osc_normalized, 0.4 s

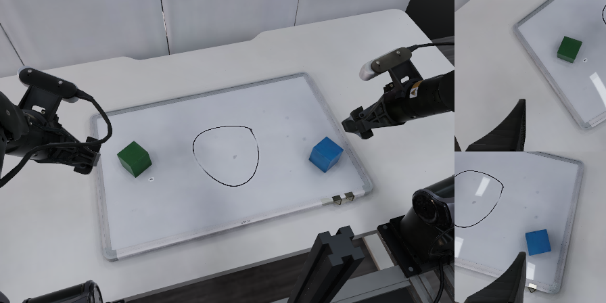R 202 -274 210, 56 13 -82, 26 -97 2, 99. L 253 277 260, 50 -13 -86, -54 -82 -19, 99. Camera -193 132 774, 56 -17 -81, -30 -96 0

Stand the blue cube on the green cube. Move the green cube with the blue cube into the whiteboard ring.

[0.054, 0.044, -0.172, -0.041, 0.123, 0.071, -1.00, 0.181, -0.118, -0.220, -0.011, 0.152, -0.201, -1.00]
